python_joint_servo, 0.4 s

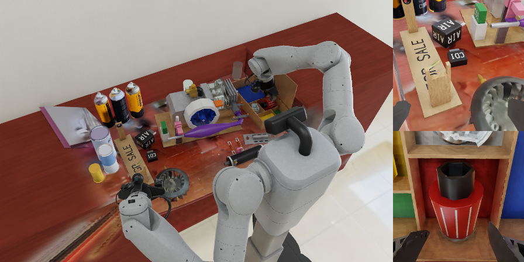R joints -149 61 118 -77 35 27 64, 486 -339 75, -1 -34 -94, 100 -2 -1, 53. L joints 132 -63 -166 -128 -19 50 -80, 259 401 195, 75 -33 -57, -39 -92 3, 82. Camera -363 525 1178, 57 -31 -76, -48 -88 0
right.servo_j([-2.608, 1.066, 2.053, -1.342, 0.610, 0.469, 1.110])
right.gripper.move(0.053)
left.servo_j([2.302, -1.096, -2.895, -2.227, -0.327, 0.867, -1.400])
left.gripper.move(0.082)

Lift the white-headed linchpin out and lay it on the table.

right.servo_j([-2.549, 1.062, 2.044, -1.355, 0.605, 0.456, 1.151])
